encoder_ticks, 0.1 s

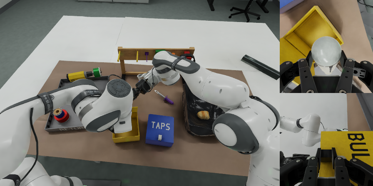R joints 18 37 16 -84 64 86 -46, 400 137 224, -72 67 -19, 31 7 -95, 23. L joints -40 -28 -11 -141 4 113 71, 292 136 201, 8 12 -99, -88 47 -2, 57. Camera 17 7 866, 58 7 -81, 10 -100 -1
2248,2464,2231,1089,2779,3030,1521,23,1598,1733,1922,448,2091,3330,2852,57

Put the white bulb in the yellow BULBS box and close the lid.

2247,2458,2231,1084,2778,3027,1522,0,1549,1753,1950,399,2135,3433,3084,17
